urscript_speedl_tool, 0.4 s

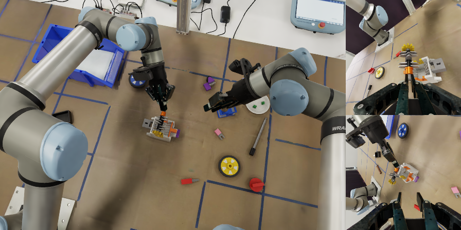R 130 722 257, -66 74 -14, 72 67 16, 38. L -35 818 295, 19 60 -78, -81 55 22, 9. Camera 972, 0 95 31, 100 0 0

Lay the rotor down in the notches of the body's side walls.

speedl(in_tool([0.000, 0.000, 0.000, 0.00, 0.00, 0.00]), a=5) # right
rq_move(144) # right
speedl(in_tool([-0.027, 0.024, 0.027, 0.00, 0.00, 0.00]), a=5) # left
rq_move(255) # left
